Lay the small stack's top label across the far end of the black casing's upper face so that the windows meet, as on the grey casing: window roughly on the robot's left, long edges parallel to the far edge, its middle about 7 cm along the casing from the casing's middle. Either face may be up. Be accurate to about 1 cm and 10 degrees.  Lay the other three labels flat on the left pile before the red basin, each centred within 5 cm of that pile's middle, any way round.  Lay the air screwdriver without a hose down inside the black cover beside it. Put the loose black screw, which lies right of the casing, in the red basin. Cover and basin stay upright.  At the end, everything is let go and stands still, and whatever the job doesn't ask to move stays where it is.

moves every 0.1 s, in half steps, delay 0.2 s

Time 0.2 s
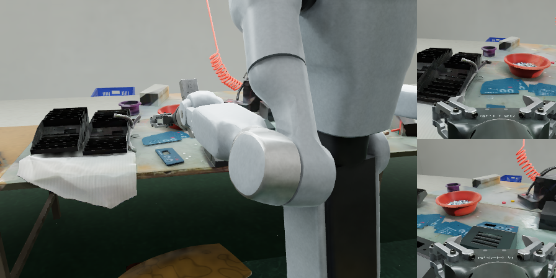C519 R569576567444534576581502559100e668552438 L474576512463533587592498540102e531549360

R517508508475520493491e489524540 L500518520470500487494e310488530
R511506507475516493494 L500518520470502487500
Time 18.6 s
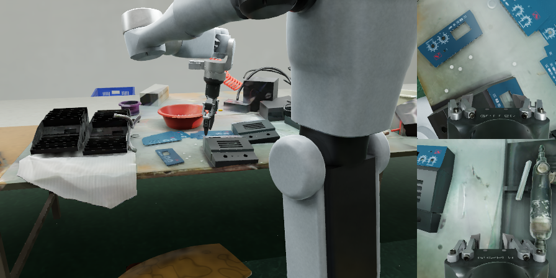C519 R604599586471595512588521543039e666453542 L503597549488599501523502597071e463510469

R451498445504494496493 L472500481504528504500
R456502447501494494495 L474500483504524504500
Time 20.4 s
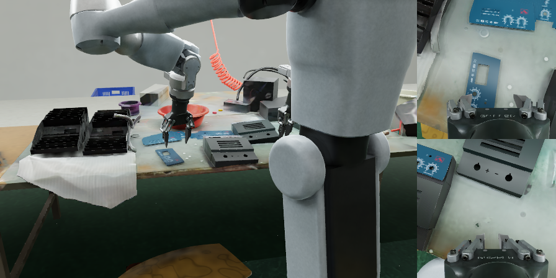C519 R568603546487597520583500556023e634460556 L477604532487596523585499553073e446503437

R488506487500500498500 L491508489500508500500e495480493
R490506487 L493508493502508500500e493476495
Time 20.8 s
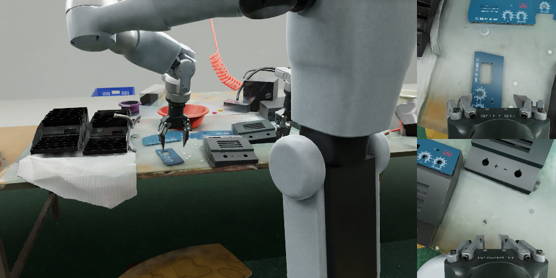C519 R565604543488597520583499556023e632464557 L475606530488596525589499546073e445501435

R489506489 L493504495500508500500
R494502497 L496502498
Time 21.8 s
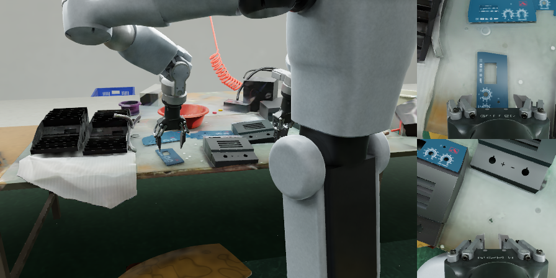C519 R564605540488597520582498557023e631468558 L472606528488596526591500542073e444498433

R491512513 L500512504502502502500
R486522522 L499522506
R484522522 L498524500
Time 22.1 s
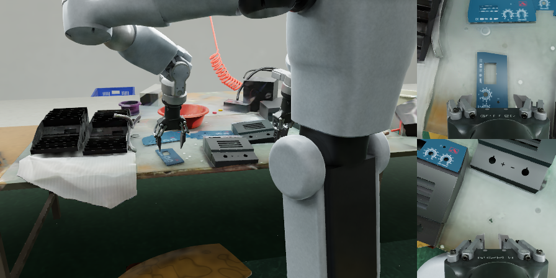C519 R563606541489597520582498557023e631468558 L472607529488596526591500541073e444498434

R487518514e504526504 L494520501
R491518509e508528503 L494516503e502486516
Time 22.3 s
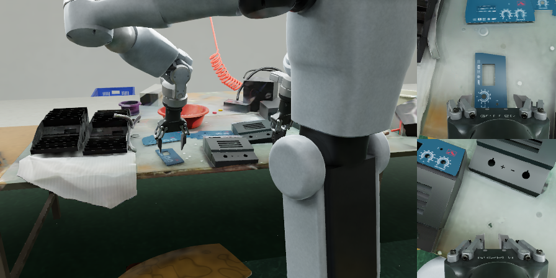C519 R562608543489597520582498557023e630470558 L473609530488596527591500541073e444499434

R495518507 L496516500498502500500e500482518
R495514509 L494510503
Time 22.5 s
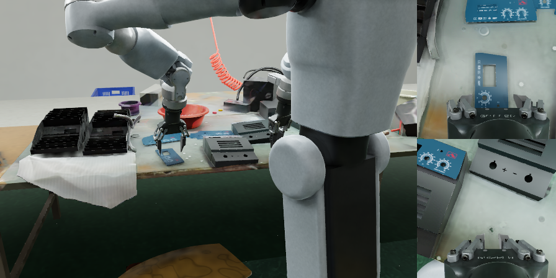C519 R561610544488597521582498557023e630472559 L473611530488596527591500541073e444499435

R495508505 L494506501
R498508500 L496508500
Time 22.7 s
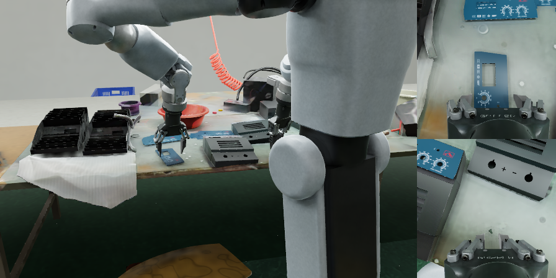C519 R561611545489597520582498557023e630474559 L472612530489596527592500540073e445497437

R498512498e506518501 L496512502
R498516498e506520501 L498516500e502488516
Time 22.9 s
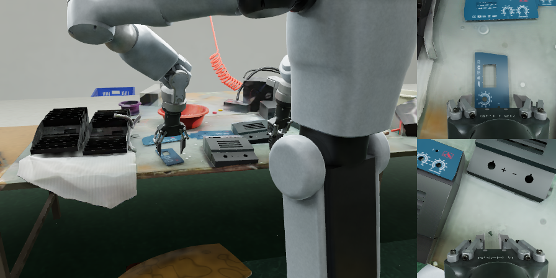C519 R560612546489597521582498557023e630475559 L472612531489596527592500540073e445497437

R500510500 L498510500e501486512
L496502500
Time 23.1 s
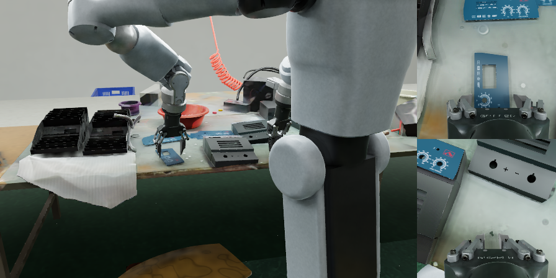C519 R560613546488597520582498557023e630476559 L472614531489596527592500540073e445497438

hold
hold
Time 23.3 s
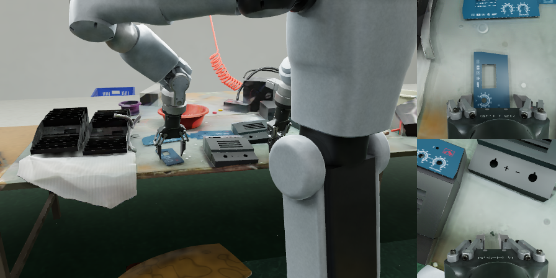C519 R560614546488597520582498557023e630477559 L472614531489596526592500540073e445496440

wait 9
R502504502
R502504502
R502504502500498502483 L498500498500500500482
R502504502500498502483 L498500498500500500482
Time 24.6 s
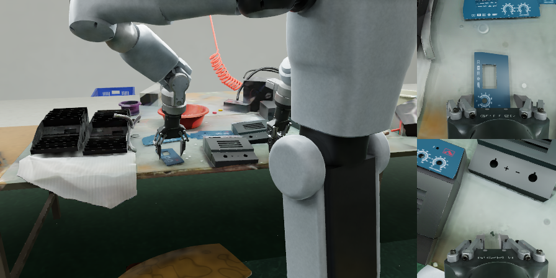C519 R560614546488597520582498557023e630477559 L472614531489596526592500540074e445496440

R506504499500500498490 L498500498500500502487
L500502496500500500495
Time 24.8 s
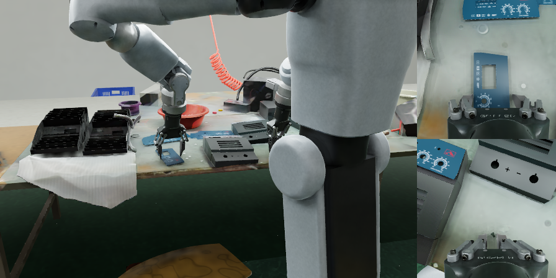C519 R559614546487597521582498558012e630477559 L472614531489596527592500540065e445496440

L502502496500500500495
L500502496500500500495
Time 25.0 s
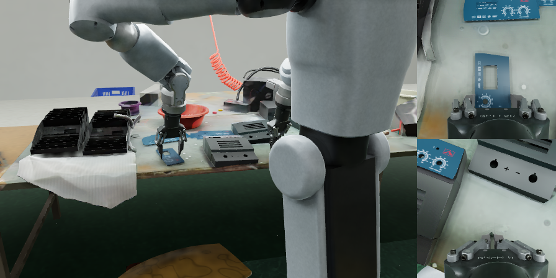C519 R560614546488597521582498558007e630477559 L472614531488596527592500540061e445496440

R502480500 L510490503500500500505
R502456500 L521478510
R496438502 L526462535e506476534
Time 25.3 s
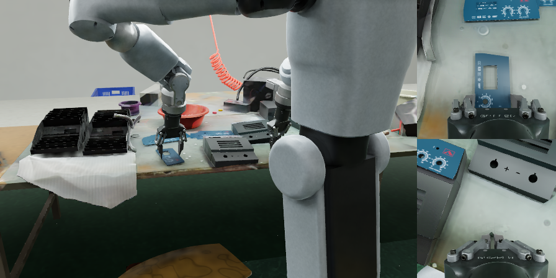C519 R560614546488597520582498558007e631477559 L472614531488596527592500540061e445496440

R490434501e541480493 L524448564e512470549
R492460501e532496494 L506462550
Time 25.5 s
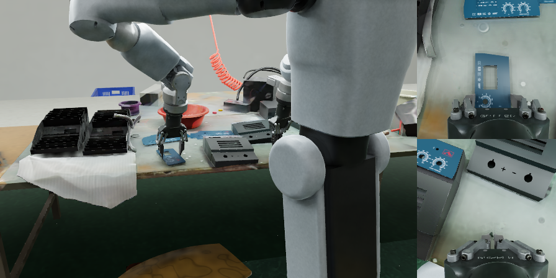C519 R561610545489597520582497558007e633474559 L474613531488596525591501540061e445495441

R490484499 L496484521
R494494501 L499494506
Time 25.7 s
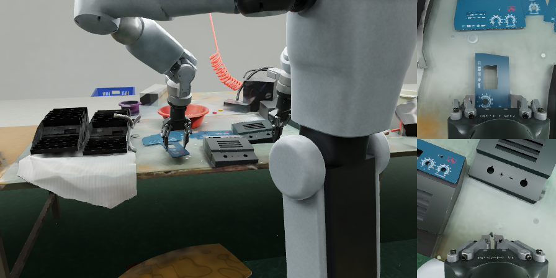C519 R561604546489597520582497558007e636473558 L476608537489596526592500540061e446492445

R494494501 L501494506
R494494501 L501494506
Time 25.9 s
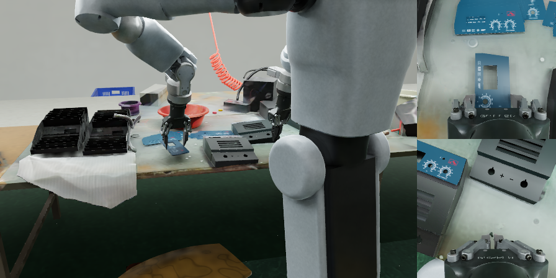C519 R561604545489597520582497558007e637473558 L475608538488596526592500540061e446492446

R494494501 L503496506
R496496502 L502496504
R498498502 L500498504
hold
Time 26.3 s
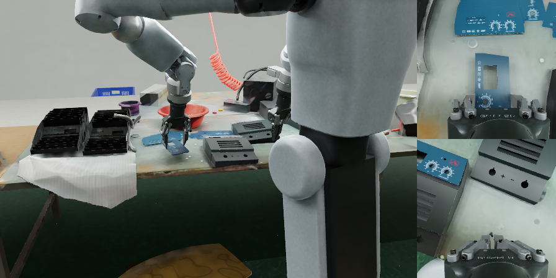C519 R560603545489597520582498558007e637473558 L475607538488596527592500540061e446492446

hold
hold
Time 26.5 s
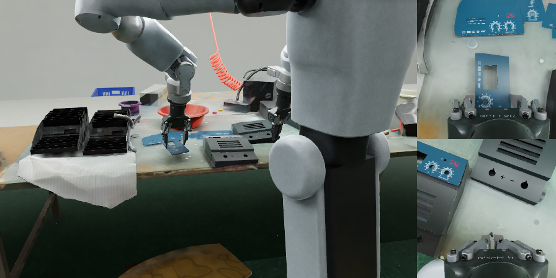C519 R560603546488597520582498558007e637472558 L475607538488596527592500540061e447492446

R482480518502500504500 L493498527
R464462534505498505500 L484498552
R467468532505500505500 L483498546
R466474534507500505500e504506500 L477500543
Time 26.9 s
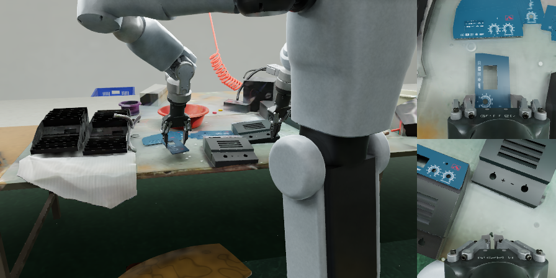C519 R558601548487597521581498558007e637471558 L475607542489596527592500539061e447492448

R458472537506498503500e500510502 L478502551e519488546
R453470546507498505500 L477500561e525486556
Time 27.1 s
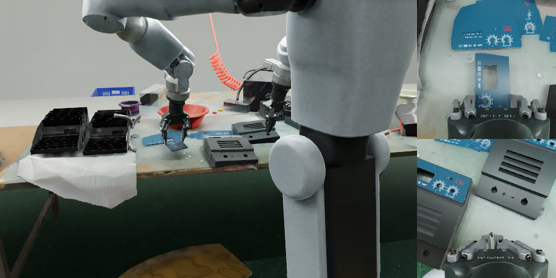C519 R555597551485596523581498558007e637470558 L473607546488596527592500540061e449492452

R471482530 L476500537
R467488532504498504500 L476502535498500502500
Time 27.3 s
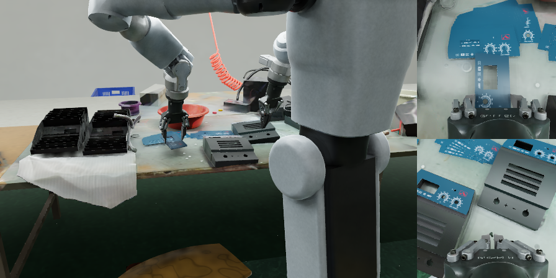C519 R550594555483595526581498559007e637471558 L473607552489596527592499539061e451491456

R455488542507498505500 L477504547
R446484553509498507500e486516504 L475502561
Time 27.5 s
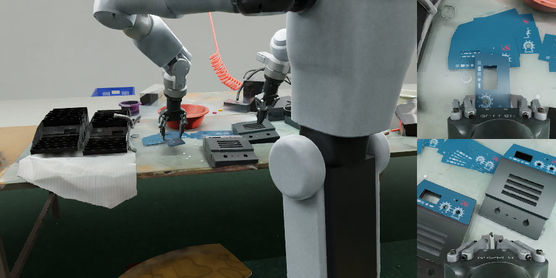C519 R547592558482595527580499559007e636471558 L470606557489596527592500539061e453491460

R467492532504498504500e496518502 L478502535e522484536
R469500532502500504500 L478502535e524482537
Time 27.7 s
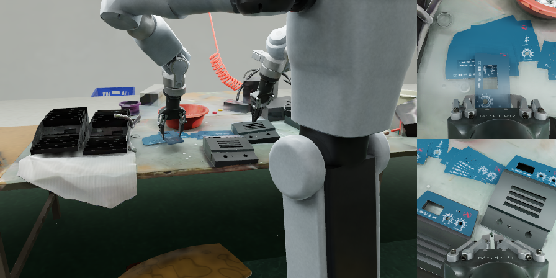C519 R542591563479593529580499560007e635471558 L469606562489596527592500538061e455491464

R459500543507498505500 L473502547
R447498550509496505500 L471500560
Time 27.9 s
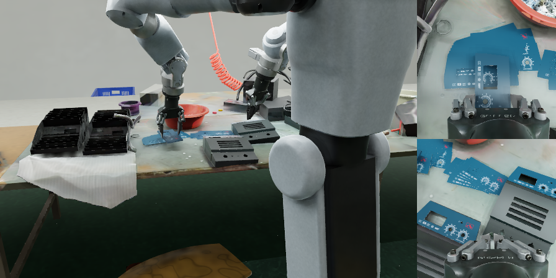C519 R538590567478593531580499561007e634472558 L468607566489596527592500539061e458490469

R467502530 L474502535
R467500532504500504500e488520503 L477504529e530492535
